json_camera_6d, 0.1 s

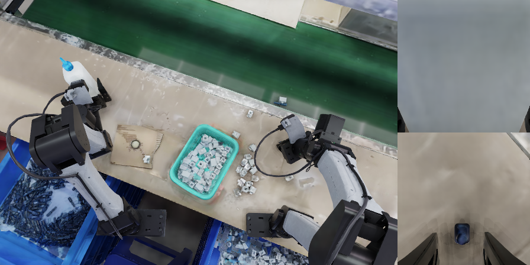R 287 38 811, -20 -8 98, 89 -44 15, 38. L -397 -161 842, -34 -86 39, 94 -32 10, 97. Camera 814, 0 -30 -96
{"right": {"position": [0.287, 0.038, 0.811], "rotation": [-0.418, -0.893, -0.164, 0.885, -0.441, 0.146], "gripper": 0.038}, "left": {"position": [-0.397, -0.161, 0.842], "rotation": [-0.035, -0.399, -0.916, 0.941, -0.322, 0.104], "gripper": 0.097}}

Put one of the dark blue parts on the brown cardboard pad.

{"right": {"position": [0.286, 0.041, 0.823], "rotation": [-0.418, -0.896, -0.149, 0.888, -0.438, 0.142], "gripper": 0.037}, "left": {"position": [-0.396, -0.158, 0.844], "rotation": [-0.035, -0.411, -0.911, 0.941, -0.320, 0.108], "gripper": 0.098}}
